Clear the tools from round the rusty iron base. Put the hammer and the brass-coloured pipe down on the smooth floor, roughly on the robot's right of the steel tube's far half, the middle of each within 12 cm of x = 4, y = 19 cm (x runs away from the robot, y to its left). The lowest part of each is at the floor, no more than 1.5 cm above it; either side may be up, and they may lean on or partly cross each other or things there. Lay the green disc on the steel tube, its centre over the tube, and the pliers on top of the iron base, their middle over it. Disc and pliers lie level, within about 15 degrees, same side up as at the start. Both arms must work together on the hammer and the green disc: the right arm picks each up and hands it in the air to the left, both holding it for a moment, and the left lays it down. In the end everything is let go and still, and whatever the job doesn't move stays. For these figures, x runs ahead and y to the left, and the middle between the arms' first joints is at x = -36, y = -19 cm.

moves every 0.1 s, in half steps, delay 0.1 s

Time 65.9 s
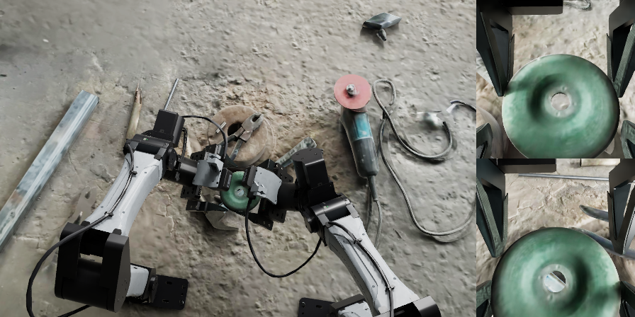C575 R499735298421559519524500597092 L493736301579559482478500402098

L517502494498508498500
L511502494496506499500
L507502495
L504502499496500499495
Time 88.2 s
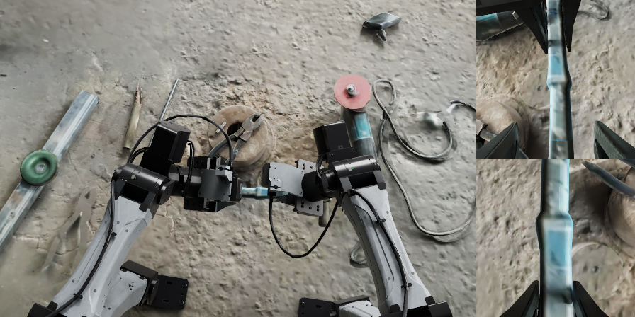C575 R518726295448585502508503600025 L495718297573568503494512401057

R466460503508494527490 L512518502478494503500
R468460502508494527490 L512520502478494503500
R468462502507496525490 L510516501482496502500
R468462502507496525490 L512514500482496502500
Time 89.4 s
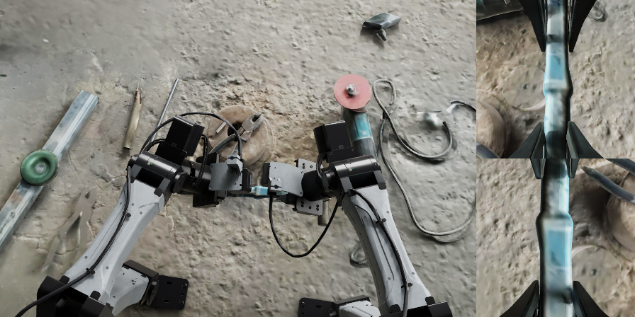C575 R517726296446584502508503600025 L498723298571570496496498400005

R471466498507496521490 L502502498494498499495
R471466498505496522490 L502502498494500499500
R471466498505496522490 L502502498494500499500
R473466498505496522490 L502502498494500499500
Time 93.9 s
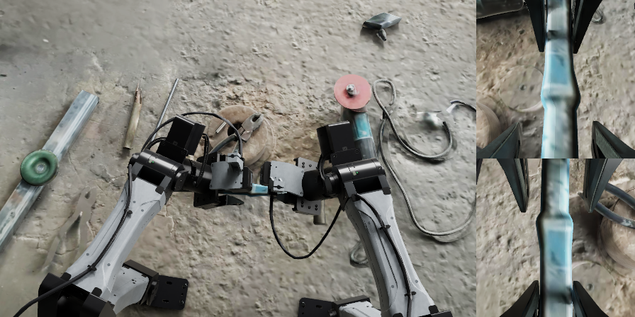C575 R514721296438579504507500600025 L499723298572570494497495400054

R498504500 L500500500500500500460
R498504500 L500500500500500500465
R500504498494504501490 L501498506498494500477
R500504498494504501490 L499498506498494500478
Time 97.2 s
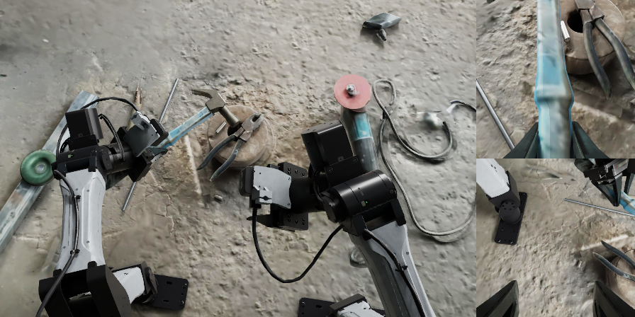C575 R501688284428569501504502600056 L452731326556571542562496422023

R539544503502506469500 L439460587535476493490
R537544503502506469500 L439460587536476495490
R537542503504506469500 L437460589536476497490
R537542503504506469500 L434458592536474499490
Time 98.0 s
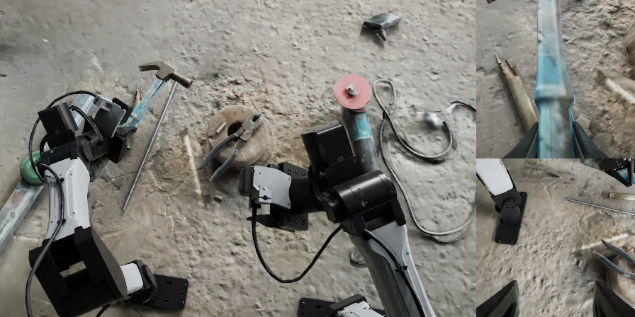C575 R501688284428570502504502600056 L432739340539571559586496448023

R537542503504506471500 L421446600543472506490
R537542505504504471500 L417446604543472508490
R537542505504504471500 L421442602546474510490
R537544505504504471500 L425450599546476512490
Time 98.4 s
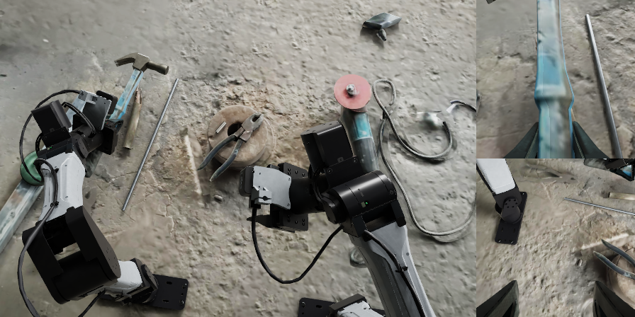C575 R501688284428570502504502600056 L422746346528572564593495465023

R537544505504504471500 L427456599548478514490
R537544505504504471500 L440466591548486514490
R537544505504504471500 L454474579546492514490
R537544505504504471500 L467468569544498514490
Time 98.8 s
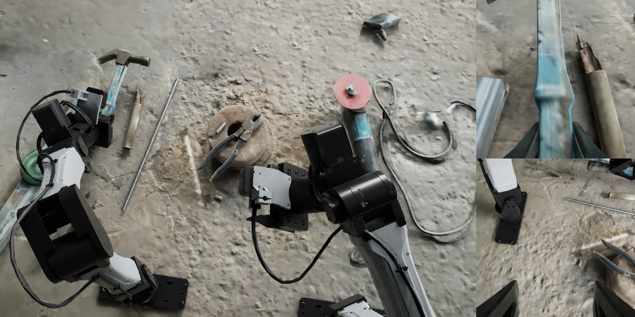C575 R502688284429570502504502600056 L415755351519572567597496476023

R535542505502506471500 L475456566545502516490
R533538506503506475500 L475440566545504516490
R527530506503504479500 L477432566545506516490
R523524509504504481500 L481442555536506513490
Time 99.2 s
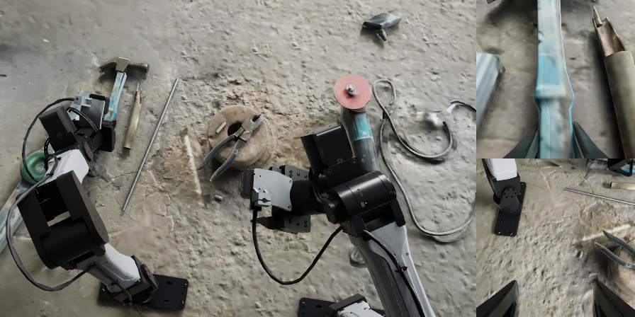C575 R503691283432574502505502600056 L414761351518572567598496479023

R521522509504504483500 L483458541528504510490
R519522509504504483500 L487478526517502508490
R520520511504504485500 L490496513509502507490
R520520511504506485500 L490494513509502505524
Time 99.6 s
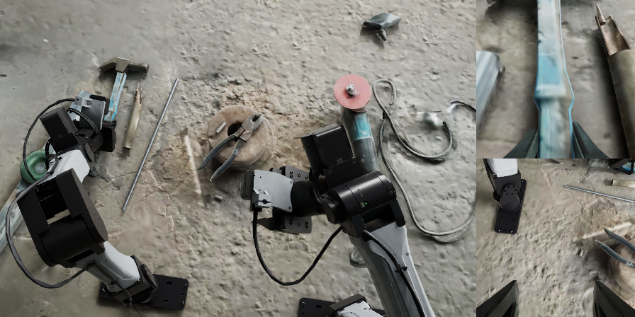C575 R504691283433574501504502600056 L414762351518572567598496479023

R518520512504506485500 L490492513509502507524
R517520510504504485500 L490490513509502507521
R518520512504506485500 L491492511507502507500
R518520512504506485500 L491486507507502507500
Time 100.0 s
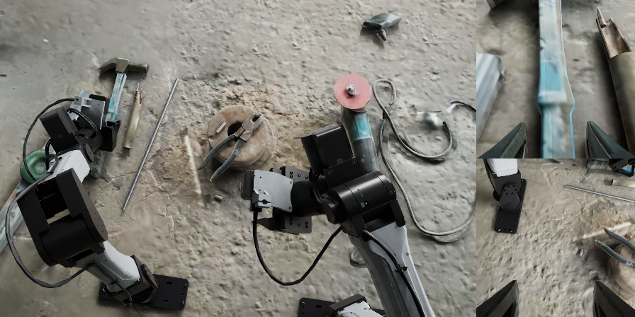C575 R504691283433574501504502600056 L414762351517571568598496479046

R518520512504506485500 L491478505507502507500
R517520510504506485500 L488456500507502505500
R517520510502506486500 L487436494505502505500
R515518510502504488500 L486408488507502507500
R513516510503504490500 L486394488509504507500
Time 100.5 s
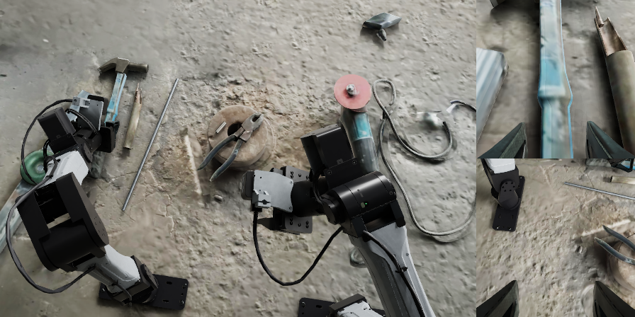C575 R504691283434575502505501600056 L414757349517572567598495481046

R513514508503504490500 L487400492509504507500
R513514508503504490500 L491416491507506505500
R513516508503504490500 L495434491504506503500
R513514508503504490500 L499444490503506504500
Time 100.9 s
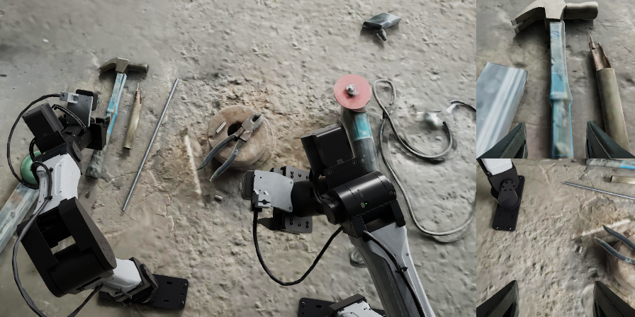C575 R504692283434575502505501600056 L412746347515571568598497482046

R513514508503504490500 L497446494504508503500
R513514508503504490500 L496444499506508503500
R513514508503504490500 L496450503509508505500
R513514508503504490500 L496452503511506505500
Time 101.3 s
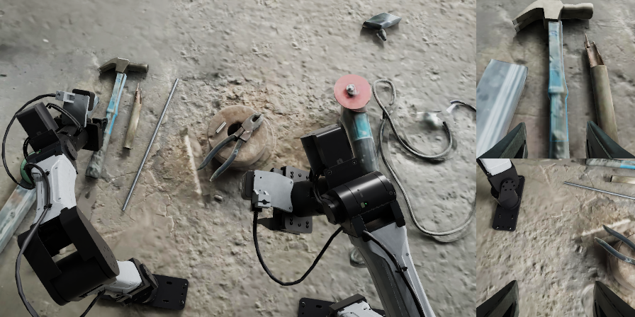C575 R505692284435576502505501600056 L412742345515573567598496482046

R511512509501504492500 L499452504511508505500
R509510505501502494500 L497450504511506505500
R504506503 L495446507511506505500
R502504502 L495450507513506506500
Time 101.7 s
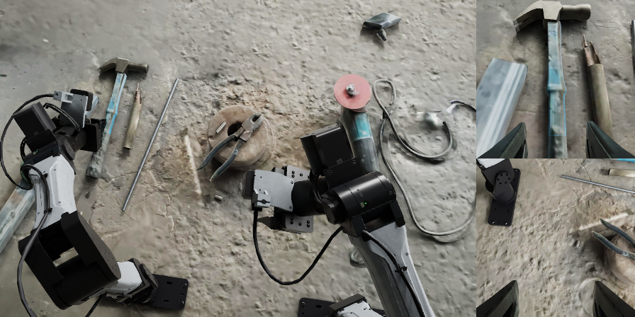C575 R506693284437578504506500600056 L412740344516573566598495482046

L495456509513508506500
L497462510511508507500
L497466510511508505500
L496464513511506505500
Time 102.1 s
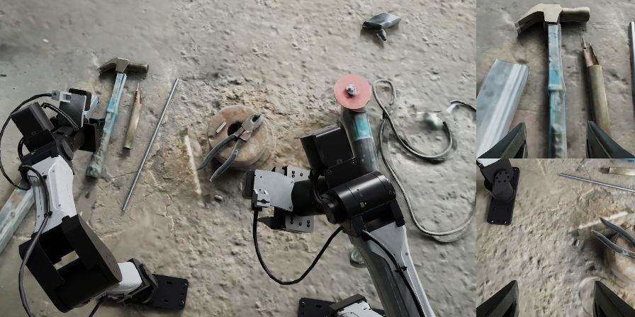C575 R506693284438578504507500600056 L412739344516573566598496482046

L496464513513506506500
L496464513513506506500
L496466513513506506500
L496466513513506506500
L496466513513506506500
L496466513513506506500
L496466513513506506500
L496468513511506507500
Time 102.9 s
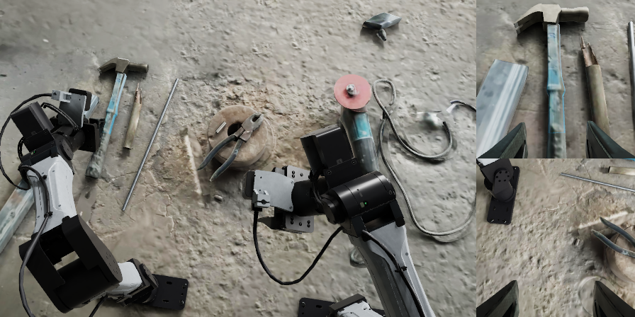C575 R506693284438578504506500600056 L412738344516573567598496481046

L496472513511504505500
L495482509506504503500
L497492504
L497494504
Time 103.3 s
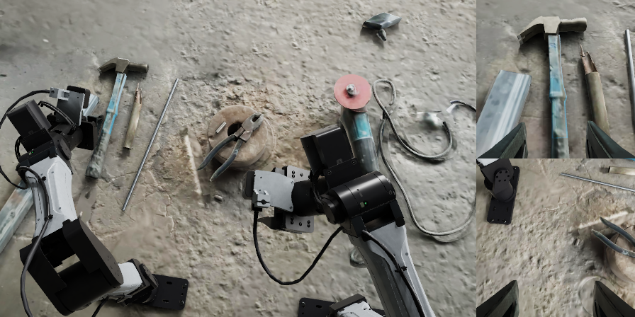C575 R506693284438578504506500600056 L411735345516571569598498479046

L499496504
L501496504
hold
hold
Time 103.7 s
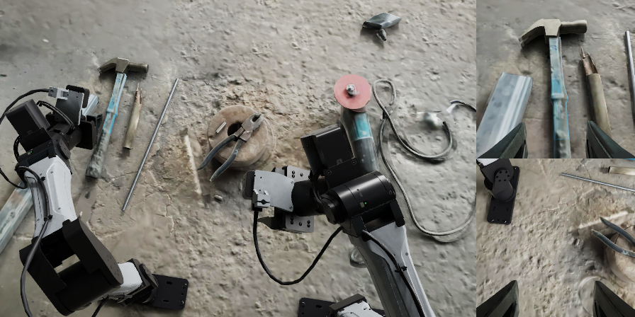C575 R506693284438578504506500600056 L411735345516570569598499479046

hold
hold
hold
hold
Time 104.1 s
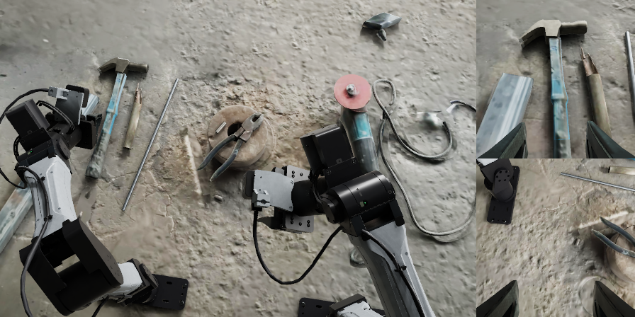C575 R506693284438578504506500600056 L411735345516570570598499479046

hold
hold
hold
hold
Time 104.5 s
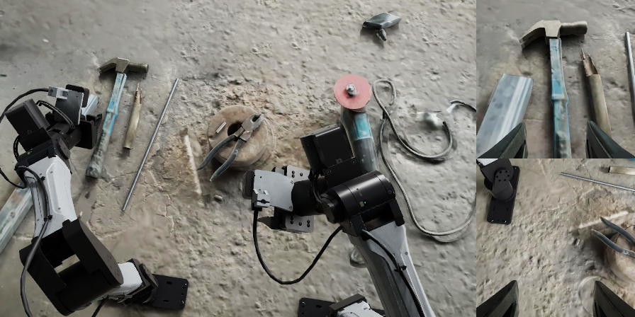C575 R506693284438578504506500600056 L411734345516570570598499479046

hold
hold
hold
hold
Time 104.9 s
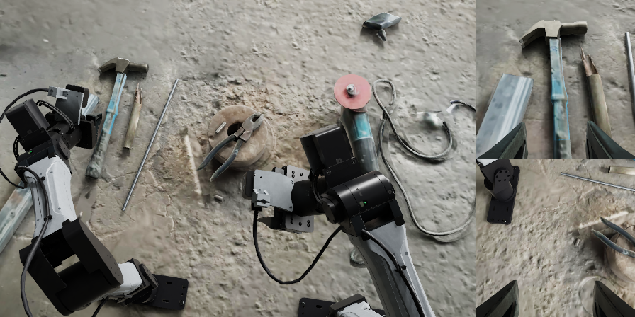C575 R506693284438578504506500600056 L411734345516570570598499478046

done
